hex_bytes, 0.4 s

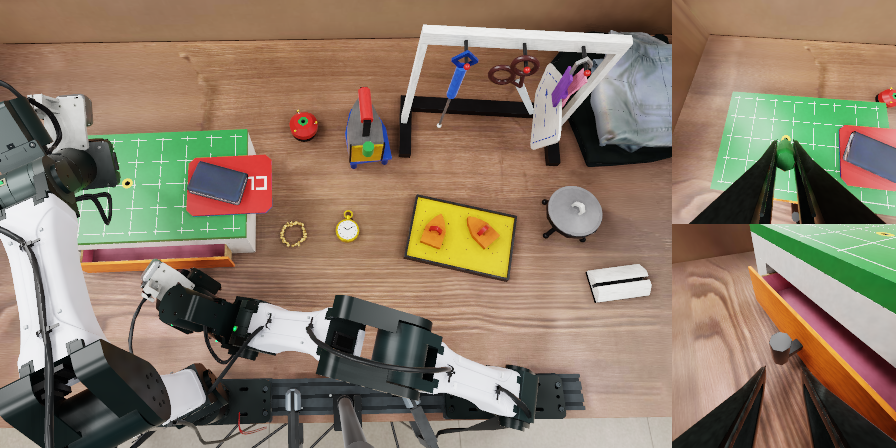R -309 862 171, -73 52 44, 50 -2 86, 35. L -374 676 338, -12 79 60, 99 4 14, 16. Camera 903, 0 95 32, 100 0 0

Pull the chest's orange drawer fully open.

86195A5D67487F66A4A2A800800800800800800FFF
